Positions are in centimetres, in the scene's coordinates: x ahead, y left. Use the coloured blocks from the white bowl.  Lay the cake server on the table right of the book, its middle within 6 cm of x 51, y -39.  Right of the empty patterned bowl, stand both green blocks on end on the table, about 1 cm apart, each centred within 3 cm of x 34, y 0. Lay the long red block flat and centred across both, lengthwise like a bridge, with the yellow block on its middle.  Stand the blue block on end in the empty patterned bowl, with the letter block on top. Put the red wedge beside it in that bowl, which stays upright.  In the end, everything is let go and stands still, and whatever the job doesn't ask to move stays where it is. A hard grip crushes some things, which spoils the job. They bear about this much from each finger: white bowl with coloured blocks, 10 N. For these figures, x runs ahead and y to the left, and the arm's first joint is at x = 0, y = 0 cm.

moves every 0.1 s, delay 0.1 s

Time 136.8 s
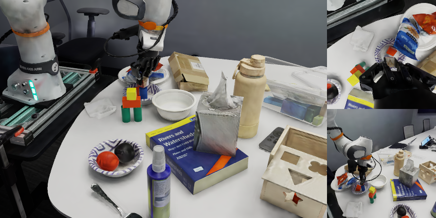C531 R478624503479597515562501579031e415471498

R500507500
R500507500
R499506500
R499505500
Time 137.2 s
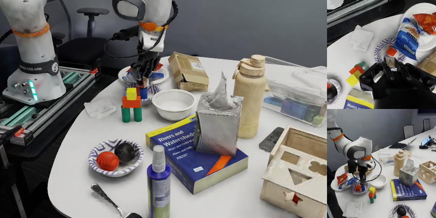C531 R478625503479597515561501579031e416471498

R500502500
hold
hold
hold
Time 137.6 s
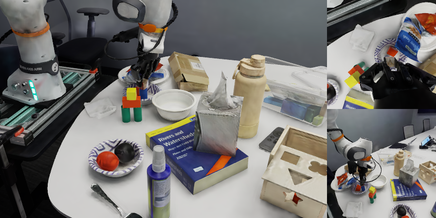C531 R478626503479597514560501580031e417471498

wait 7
R500499500500500501517
R499499500500500501517
R499499500500500501517
R499499500500500501510
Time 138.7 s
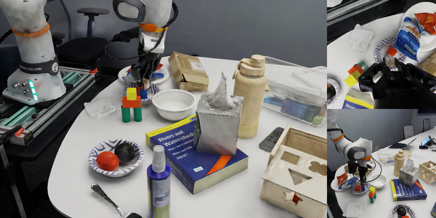C531 R478626503479597514560501580042e417471498

hold
hold
R498499500
R498500500
hold
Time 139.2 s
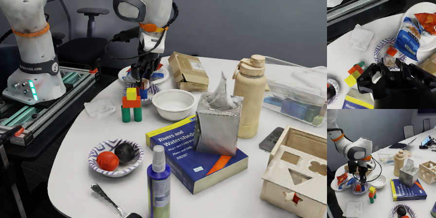C531 R478626504479597515560501580048e417471498

hold
hold
hold
R503487497
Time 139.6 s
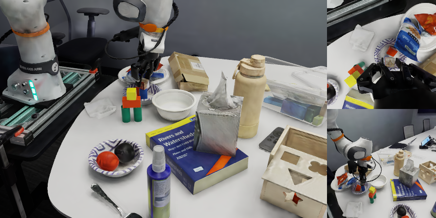C531 R478626504478597515560501580048e417471498

R506475495
R512461492
R517453489
R523447486
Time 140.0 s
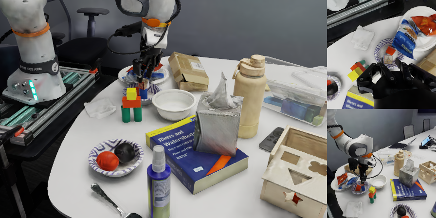C531 R480620503477596515559502580048e413470497

R527445485
R519461488
R511479492
R503495495
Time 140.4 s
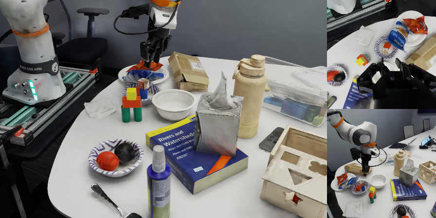C531 R487605500479596516560500580048e406469495

R499503497
R499504497
R499504497
R499504497
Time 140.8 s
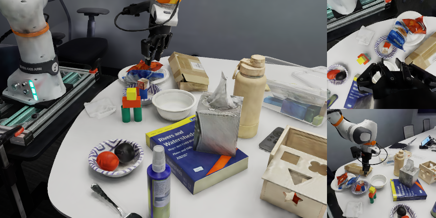C531 R488603500479596515560500580048e405468495

R499504498
R500503499
R500502500
hold
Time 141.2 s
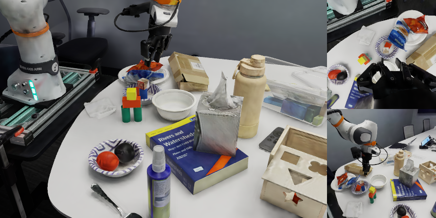C531 R487604499478596515560502580048e406469495

hold
R502500501
R502500501
hold
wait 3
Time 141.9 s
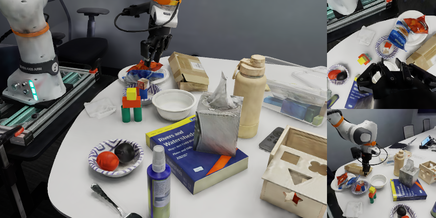C531 R487604499478596515560502580048e406469495

hold
hold
hold
hold
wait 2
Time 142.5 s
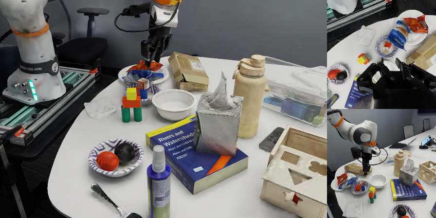C531 R488604499478597514560502580048e406469495

hold
hold
hold
hold
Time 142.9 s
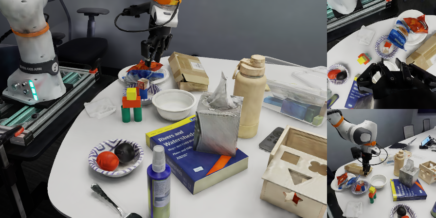C531 R488604499478597514560502580048e406469495

hold
hold
hold
hold
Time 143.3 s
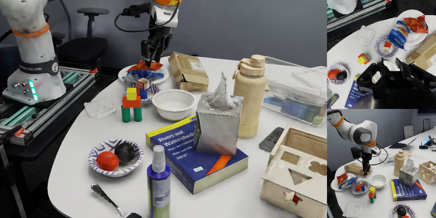C531 R488604499478597514560502580048e406469495

done
